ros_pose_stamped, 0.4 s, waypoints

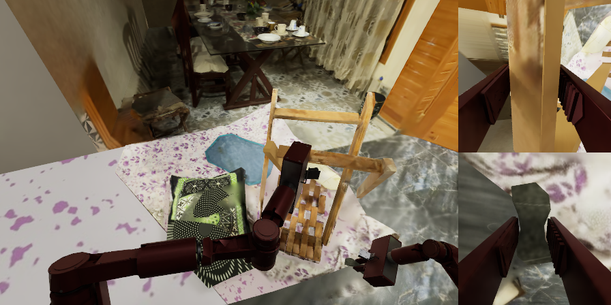R 547 -482 17, 18 23 -96, 81 -59 0, 26. L 698 -209 472, 85 -50 -16, -19 0 -98, 39. Base. Camera 257 2 921, 71 1 -70, 0 -100 -2
right_pose: {position: {x: 0.5475, y: -0.4816, z: 0.0167}, orientation: {x: -0.881, y: -0.449, z: -0.133, w: 0.065}}
right_gripper: {position: 0.0258}
left_pose: {position: {x: 0.6984, y: -0.2093, z: 0.4725}, orientation: {x: -0.410, y: 0.643, z: -0.576, w: 0.295}}
left_gripper: {position: 0.0390}
base: {forward: 0.0000, left: 0.0000, turn_left: 0.000}

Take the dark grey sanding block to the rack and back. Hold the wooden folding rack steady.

right_pose: {position: {x: 0.5478, y: -0.4816, z: 0.0165}, orientation: {x: -0.881, y: -0.449, z: -0.133, w: 0.066}}
right_gripper: {position: 0.0000}
left_pose: {position: {x: 0.6980, y: -0.2094, z: 0.4724}, orientation: {x: -0.410, y: 0.643, z: -0.576, w: 0.295}}
left_gripper: {position: 0.0283}
